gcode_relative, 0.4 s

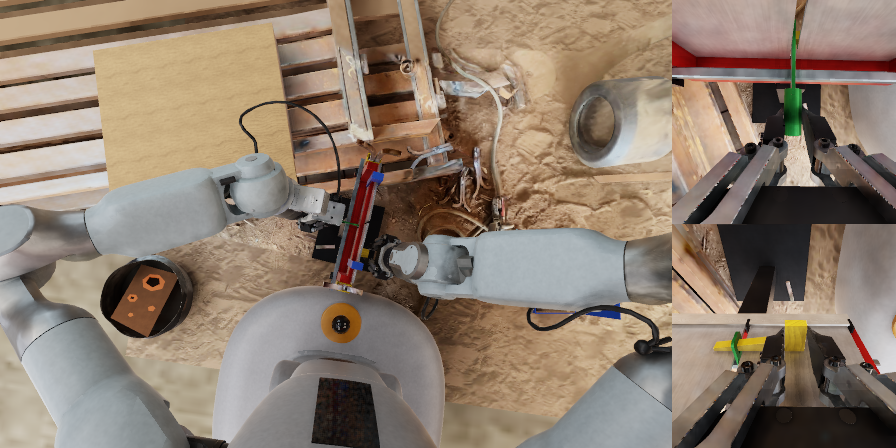R 275 -33 316, 4 33 -94, -99 11 0, 19. L 342 57 320, -4 -40 -92, -100 10 0, 16. Camera 258 37 1233, 8 1 -100, 13 -99 0

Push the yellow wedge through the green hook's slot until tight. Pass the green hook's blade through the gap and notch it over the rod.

T1 G91 G1 X14.2 Y-1.3 Z-0.2 A0.0 B0.0 C0.0 S0.0
T2 G91 G1 X0.0 Y0.0 Z0.0 A0.0 B0.0 C0.0 S0.0
